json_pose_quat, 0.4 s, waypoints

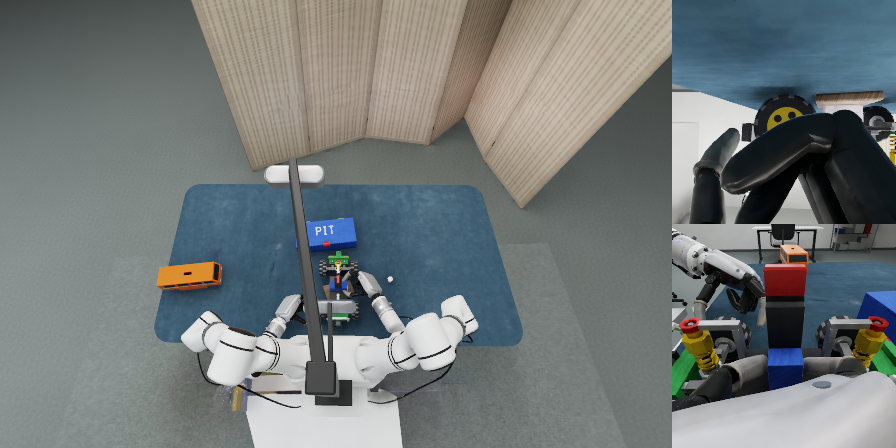R 283 -39 82, 4 94 -33, 100 -4 0, 29, tips -1 93 126, -16 120 151, -14 79 81, -30 80 71, -46 83 61. L 199 83 52, -3 -92 -40, 100 -3 -1, 84, tips 4 70 141, 16 148 150, 18 80 81, 34 81 71, 54 79 71. Camera -100 -13 1288, 48 0 -88, -2 -100 -1
{"right": {"position": [0.283, -0.039, 0.082], "rotation": [0.402, -0.589, -0.562, -0.419], "gripper": 0.029, "thumb": [-0.001, 0.093, 0.126], "index": [-0.016, 0.120, 0.151], "middle": [-0.014, 0.079, 0.081], "ring": [-0.030, 0.080, 0.071], "little": [-0.046, 0.083, 0.061]}, "left": {"position": [0.199, 0.083, 0.052], "rotation": [0.379, 0.599, 0.584, -0.396], "gripper": 0.084, "thumb": [0.004, 0.070, 0.141], "index": [0.016, 0.148, 0.150], "middle": [0.018, 0.080, 0.081], "ring": [0.034, 0.081, 0.071], "little": [0.054, 0.079, 0.071]}}

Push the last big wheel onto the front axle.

{"right": {"position": [0.284, -0.038, 0.084], "rotation": [0.411, -0.575, -0.575, -0.412], "gripper": 0.000}, "left": {"position": [0.210, 0.144, 0.071], "rotation": [0.355, 0.613, 0.600, -0.372], "gripper": 0.095, "thumb": [0.004, 0.069, 0.142], "index": [0.016, 0.150, 0.150], "ring": [0.033, 0.081, 0.071]}}
